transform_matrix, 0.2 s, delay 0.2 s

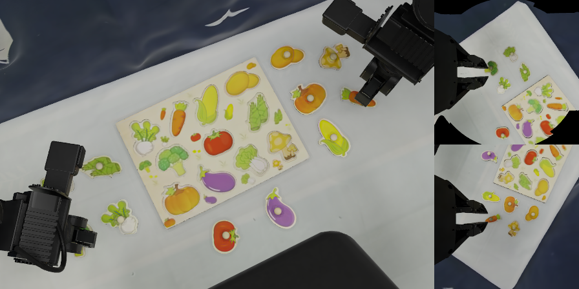R 349 -341 75, 0 0 -100, 50 -87 0, 25. L 288 226 74, 0 0 -100, -50 -86 0, 25. Camera 141 32 1088, 20 -8 -98, -36 -93 0
right matrix: 0.868 0.496 -0.004 0.349 0.496 -0.868 -0.003 -0.341 -0.005 0.001 -1.000 0.075; gripper: 0.025
left matrix: 0.865 -0.502 0.002 0.288 -0.502 -0.865 0.003 0.226 0.001 -0.004 -1.000 0.074; gripper: 0.025

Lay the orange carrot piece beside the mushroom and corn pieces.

done
